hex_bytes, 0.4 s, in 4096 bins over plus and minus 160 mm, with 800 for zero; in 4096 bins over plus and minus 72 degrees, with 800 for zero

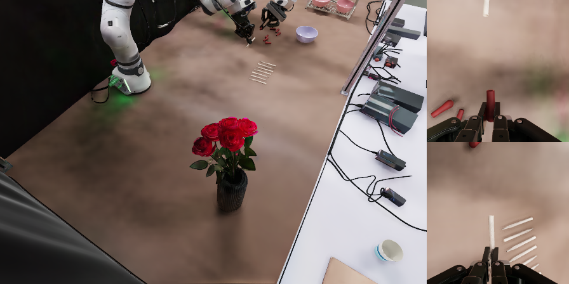R 202 761 1208, 46 85 -25, 67 -51 -53, 5. L 294 758 1356, -49 85 18, -75 -52 42, 12. Camera 869, 0 83 56, 100 0 0

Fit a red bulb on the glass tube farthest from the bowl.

87B7EA7E37FC8057D8FFC96A81182B8057F47FEFFE
